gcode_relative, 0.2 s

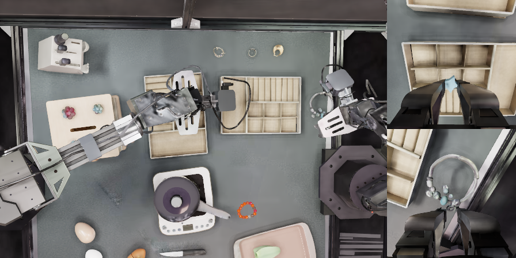R 171 -383 53, -3 -1 -100, 41 -91 0, 13. L 219 4 51, 0 -1 -100, -100 -8 0, 14. Camera 211 39 868, -7 -7 -99, -1 -100 7

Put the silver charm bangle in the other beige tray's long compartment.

T1 G91 G1 X0.0 Y0.0 Z0.0 A0.0 B0.0 C0.0 S0.0
T2 G91 G1 X0.0 Y-0.2 Z-0.7 A0.4 B0.2 C0.0 S0.0
